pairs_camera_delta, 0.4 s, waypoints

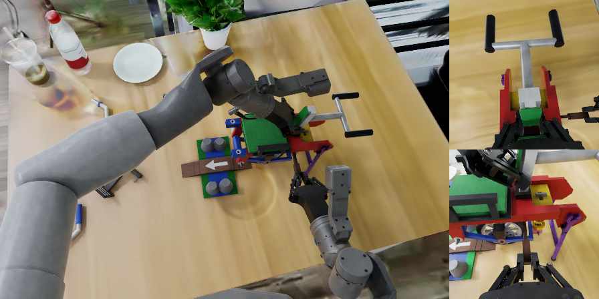R 175 62 810, -17 -62 77, 98 -8 16, 10. L 166 -57 803, 63 23 74, 15 90 -42, 20. Camera 878, 0 -43 -90

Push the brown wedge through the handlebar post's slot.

R: position x=+0 y=-7 z=+3 rotation rx=+0.0 ry=+0.0 rz=+0.1 grip=-10 | L: position x=+0 y=+0 z=+0 grip=-20
